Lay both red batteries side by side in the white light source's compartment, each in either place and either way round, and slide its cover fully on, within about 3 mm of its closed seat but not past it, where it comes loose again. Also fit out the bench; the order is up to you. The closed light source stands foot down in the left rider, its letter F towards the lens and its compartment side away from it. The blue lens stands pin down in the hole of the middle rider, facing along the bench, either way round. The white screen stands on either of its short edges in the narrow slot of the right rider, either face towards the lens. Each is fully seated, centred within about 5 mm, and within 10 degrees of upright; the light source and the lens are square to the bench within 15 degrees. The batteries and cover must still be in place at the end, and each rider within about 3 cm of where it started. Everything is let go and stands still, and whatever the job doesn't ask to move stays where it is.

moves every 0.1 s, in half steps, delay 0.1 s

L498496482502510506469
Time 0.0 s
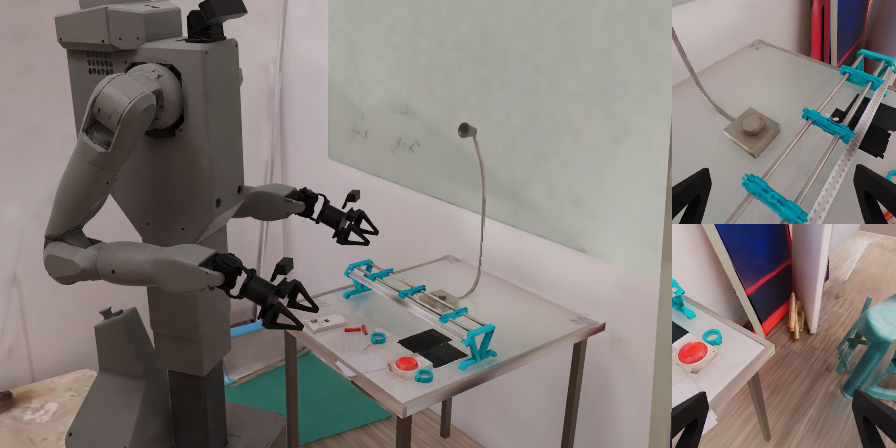C520 R485688615588537470467502406089e337676674 L525685732588537470467500405089e374675781

R499502496 L494492466503520509469
R496502495 L496496463507530513482
R499502496 L501496474508532512500
L500508481511534513500
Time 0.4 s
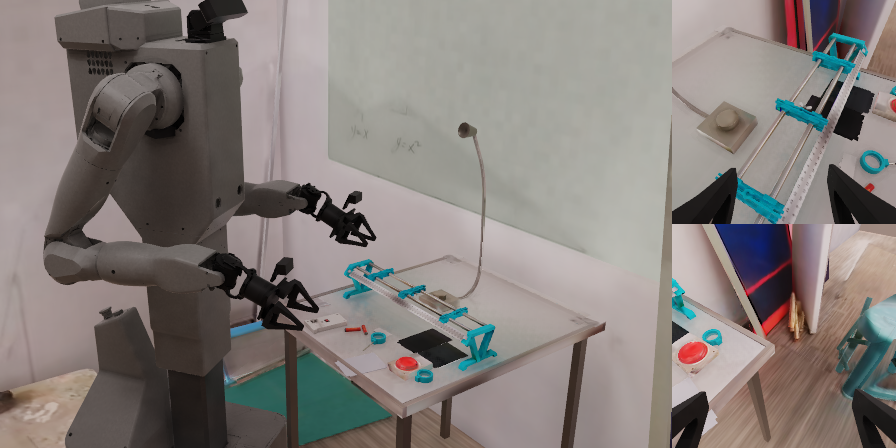C520 R485688615588537470467502406089e337676674 L523686726579545458453500411057e379676787

L500512483511534513500
L502512482513534512500
L502516482513534512500
L500514481513536512500
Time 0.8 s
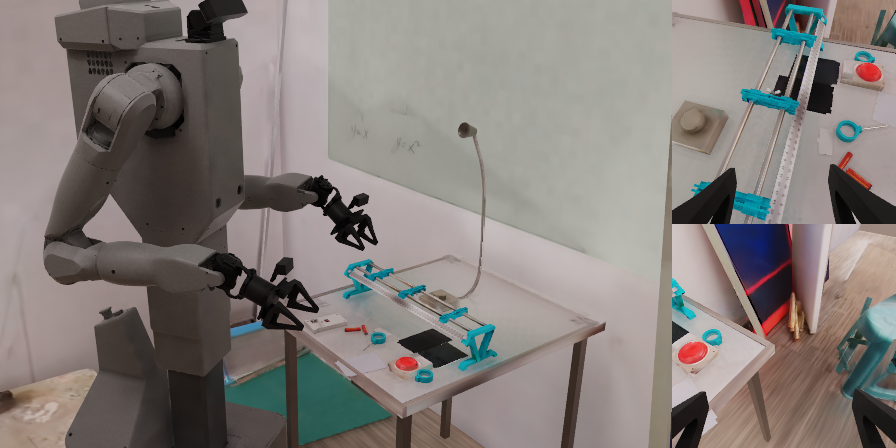C520 R485688615588537470467502406089e337676674 L522688722562555445434500425058e393675801

L501516485515536512500e598478580
L504516486516534509500
L504516486518536509500
L506514487517536507500
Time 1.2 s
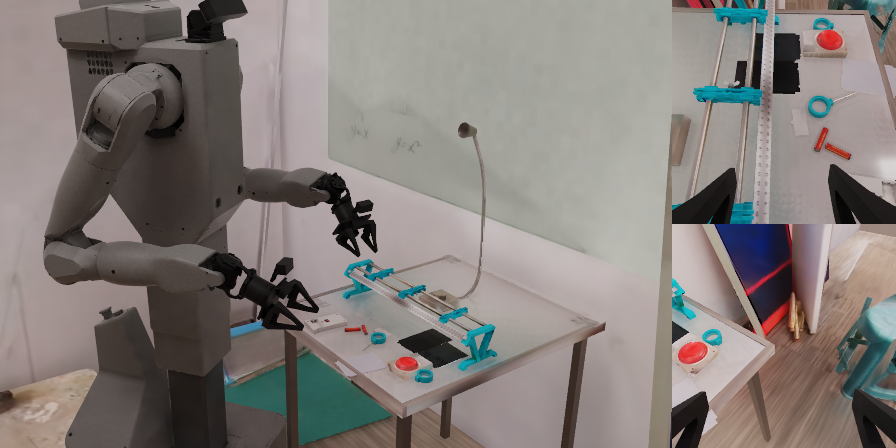C520 R485688615588537470467502406089e337676674 L520691717542565437417500444058e411672814

L509512488517534507500
L509512488518532504500
L511512488518534504500e611454539
L511512488518534502500e613452532
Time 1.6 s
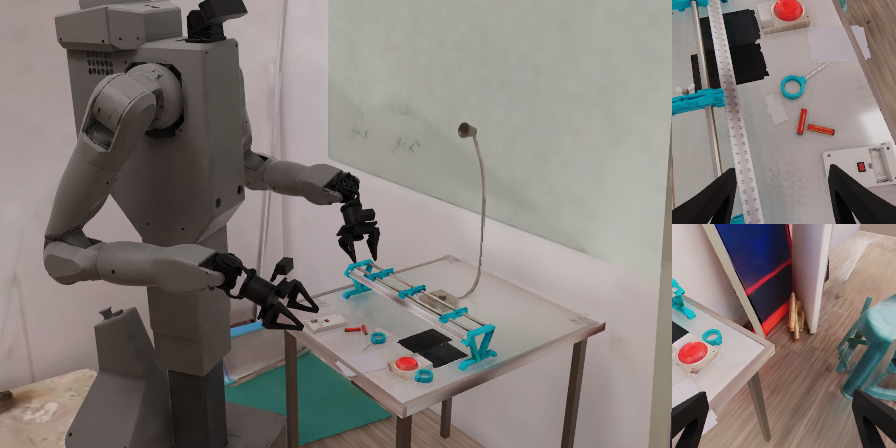C520 R485688615588537470467502406089e337676674 L518695712522574437406499467058e430665823

L514512491520534502500
L515508488519536500500
L516508484519536500500e601460496
L513510483520538497500e598462489
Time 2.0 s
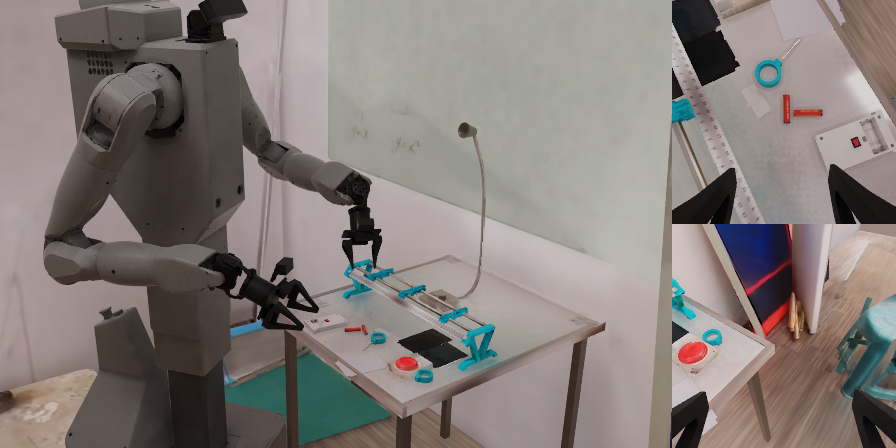C520 R485688615588537470467502406089e337676674 L517699710505582443401499489058e448658827

L513512483522540496500e595464481
L515512482521542495500e593468474
L514512480521544495500e590472466
L514514478523544494500e585474459
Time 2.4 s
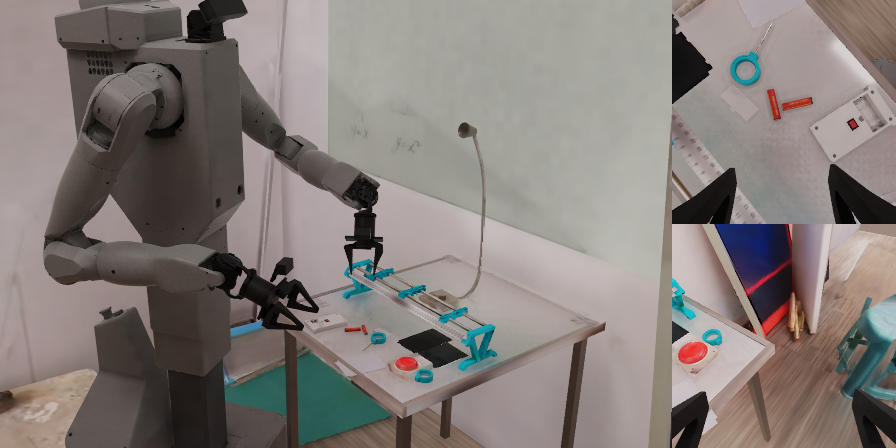C520 R485688615588537470467502406089e337676674 L516703707494588453401499511058e462653824

L514514478523546492500e580478455
L514512474522546490500e574482451
L514510474519544489500e567486449
L510510467518542490500e557490446
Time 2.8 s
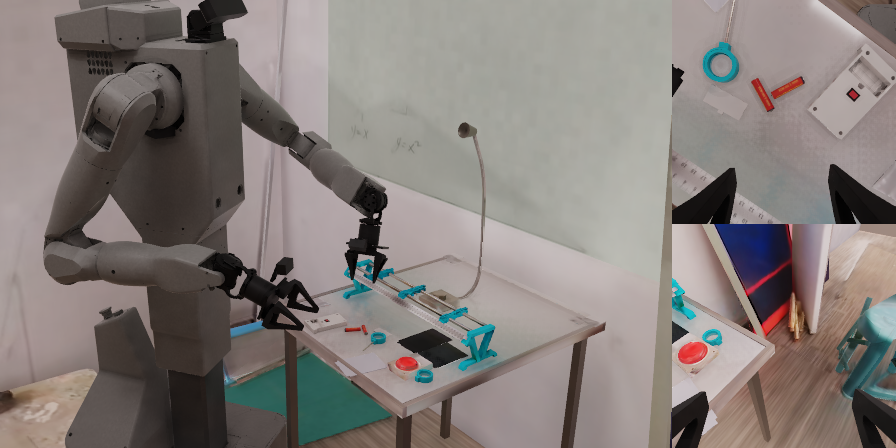C520 R485688615588537470467502406089e337676674 L517707706487594469407499537058e473649819

L510508467515538488500
L508508469513536489500
L505510473511536490500
L503512473507536491500
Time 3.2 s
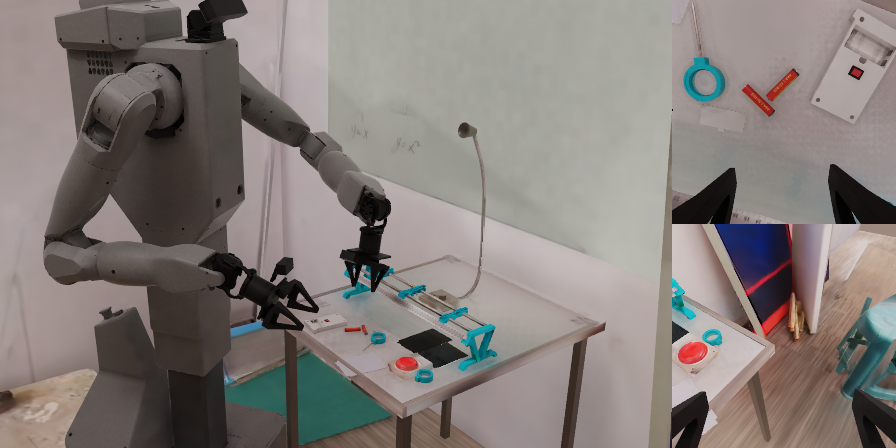C520 R485688615588537470467502406089e337676674 L517711702487598484421500561058e482647810

L503512471506536494500
L501516474505538496500
L501518472503538497500
L499518473499538498500
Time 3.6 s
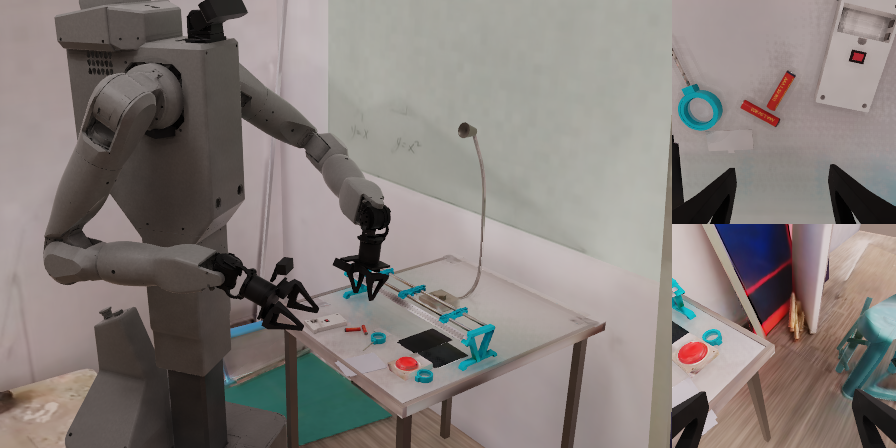C520 R485688615588537470467502406089e337676674 L517715698488599491440500580058e487647804

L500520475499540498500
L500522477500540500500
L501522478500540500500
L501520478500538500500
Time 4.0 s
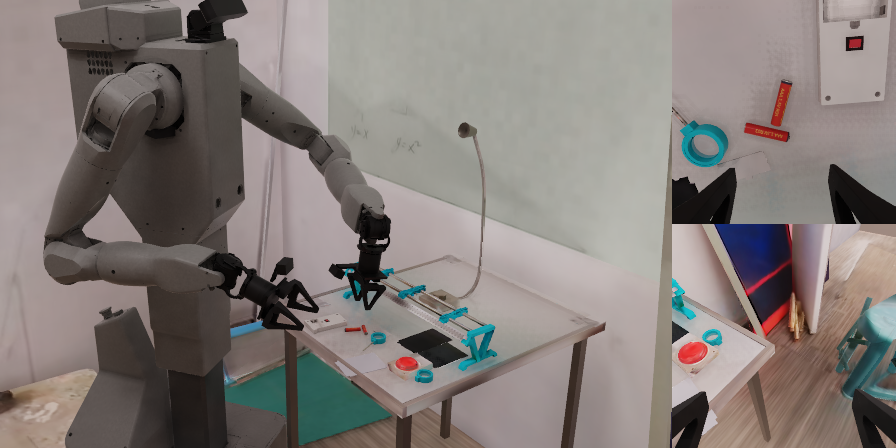C520 R485688615588537470467502406089e337676674 L516720695486599495464499593058e489647799

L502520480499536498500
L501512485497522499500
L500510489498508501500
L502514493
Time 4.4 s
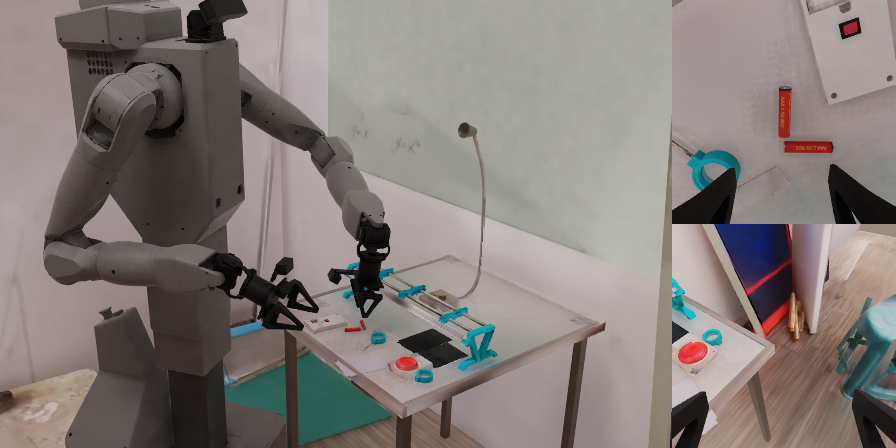C520 R485688615588537470467502406089e337676674 L516723693486599498484500599058e491647795

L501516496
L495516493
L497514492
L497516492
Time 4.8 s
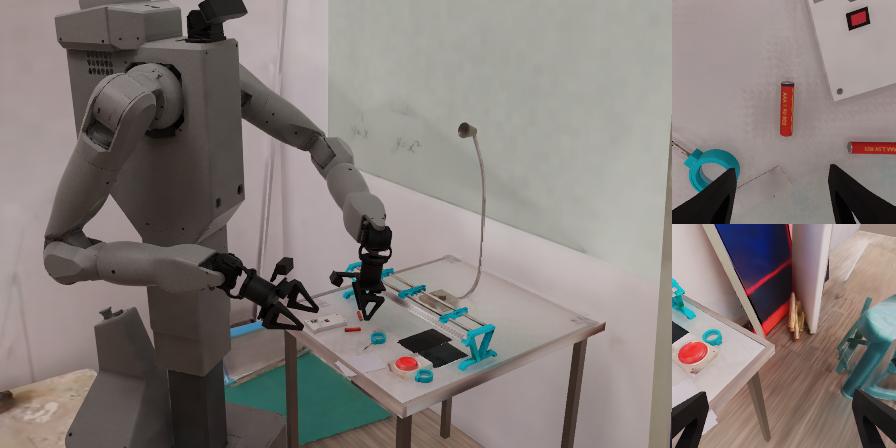C520 R485688615588537470467502406089e337676674 L517725693486599497483500599058e491648795

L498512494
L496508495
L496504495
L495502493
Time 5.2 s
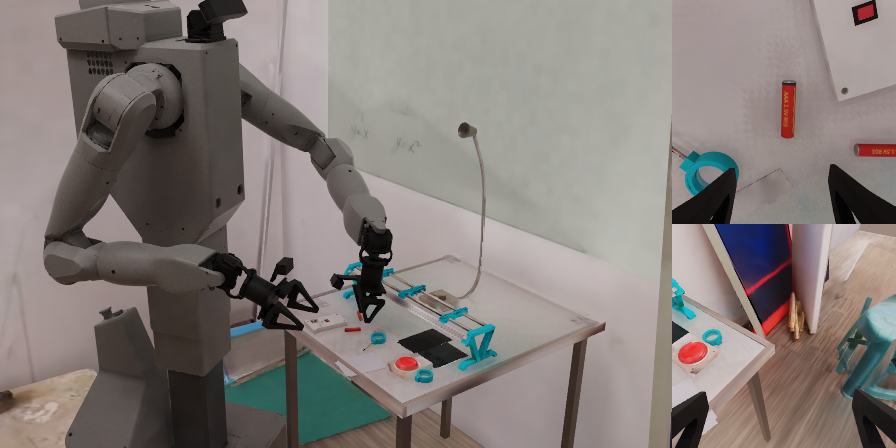C520 R485688615588537470467502406089e337676674 L518727693486599497483500599058e490648794

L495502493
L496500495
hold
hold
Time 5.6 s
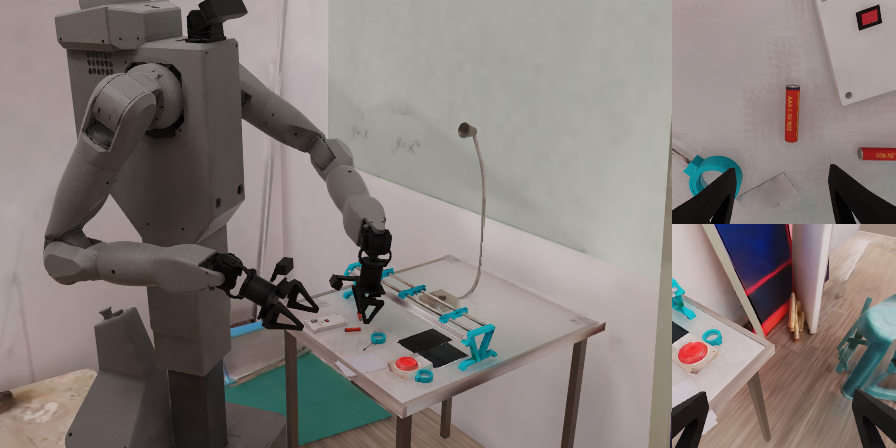C520 R485688615588537470467502406089e337676674 L517727692486599497484501599058e490648793

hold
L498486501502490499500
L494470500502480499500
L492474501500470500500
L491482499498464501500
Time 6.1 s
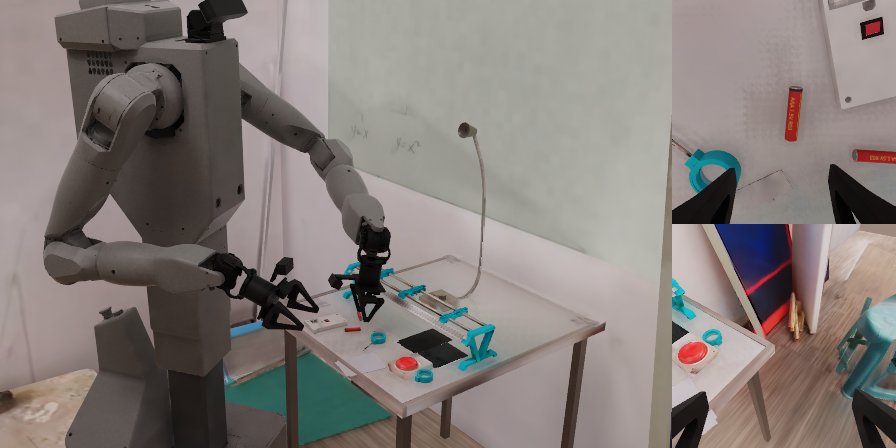C520 R485688615588537470467502406089e337676674 L516724691487599497475500597058e490649794

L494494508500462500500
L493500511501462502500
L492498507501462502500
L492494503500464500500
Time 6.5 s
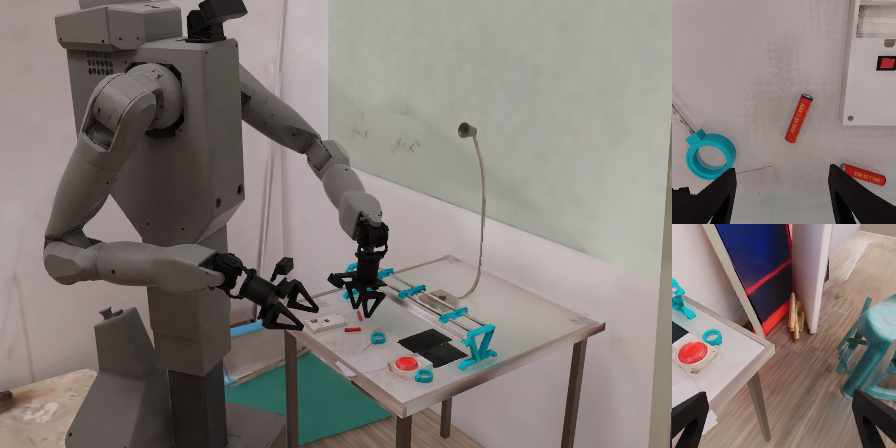C520 R485688615588537470467502406089e337676674 L515723692488599494450500587058e487650796

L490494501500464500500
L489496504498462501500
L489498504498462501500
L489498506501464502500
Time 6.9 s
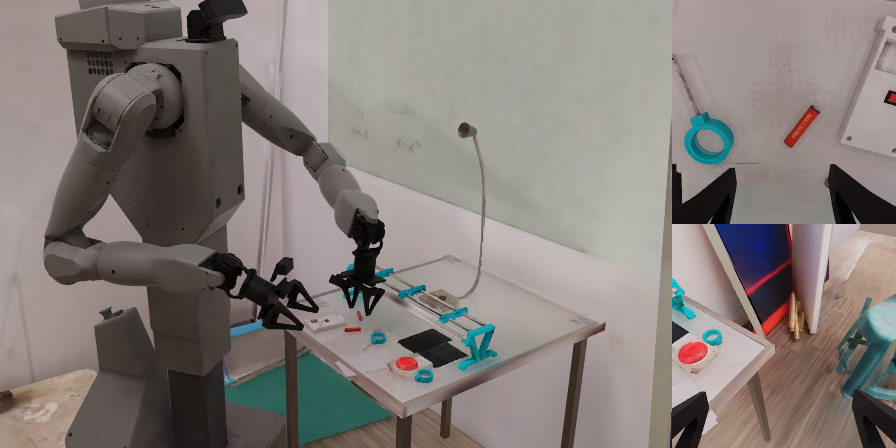C520 R485688615588537470467502406089e337676674 L514722691491599490429501571058e484653798

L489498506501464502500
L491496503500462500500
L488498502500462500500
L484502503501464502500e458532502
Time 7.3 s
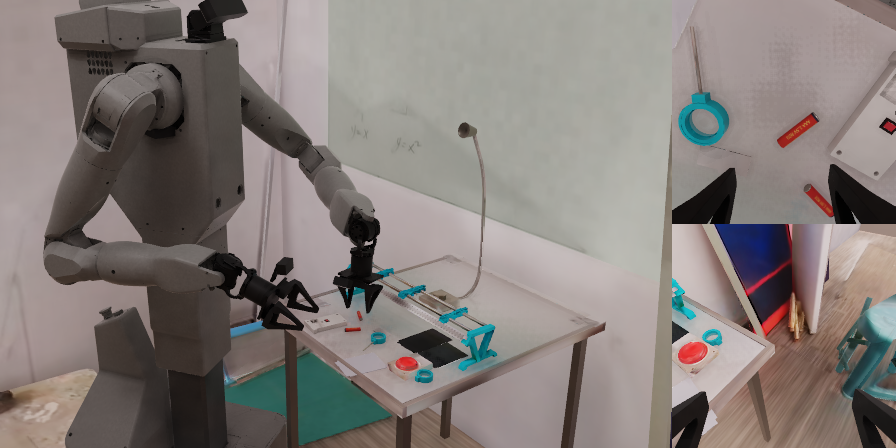C520 R485688615588537470467502406089e337676674 L513721692494599488413501550058e480656800

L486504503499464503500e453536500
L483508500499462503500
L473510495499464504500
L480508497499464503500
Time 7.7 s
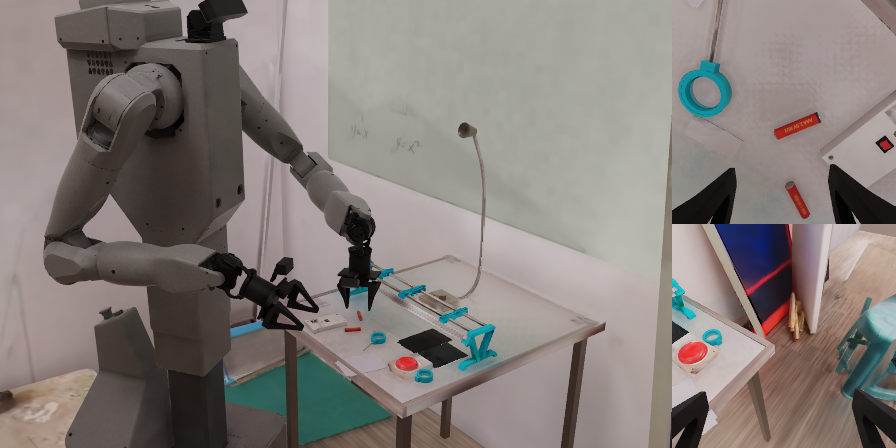C520 R485688615588537470467502406089e337676674 L513721694497599488403501526058e472662799

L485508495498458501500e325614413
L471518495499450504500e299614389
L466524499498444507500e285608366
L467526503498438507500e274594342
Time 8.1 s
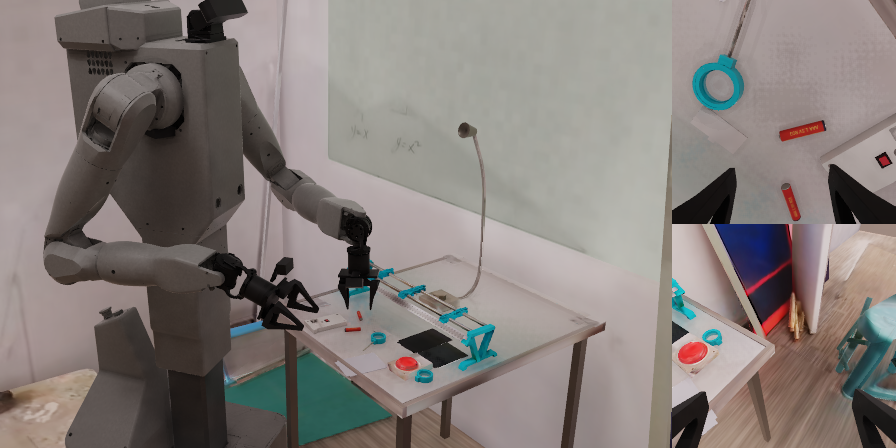C520 R485688615588537470467502406089e337676674 L514721692502599487401503511058e456673791

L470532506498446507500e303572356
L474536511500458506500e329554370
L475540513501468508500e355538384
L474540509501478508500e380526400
